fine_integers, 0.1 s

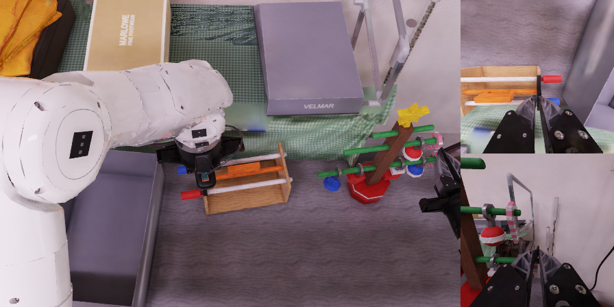R 436 -383 22, 97 18 -14, 18 -98 0, 6. L 414 59 12, 1 1 -100, -17 98 0, 6. Camera 24 3 876, 44 0 -90, 1 -100 0
43622,-38274,2179,-22768,-1999,-19777,625,41424,5904,1247,-2736,31159,64,645

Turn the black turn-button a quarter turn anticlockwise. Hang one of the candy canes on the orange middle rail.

43630,-38272,2168,-22781,-1984,-19763,0,41315,5942,910,-2873,31155,75,0
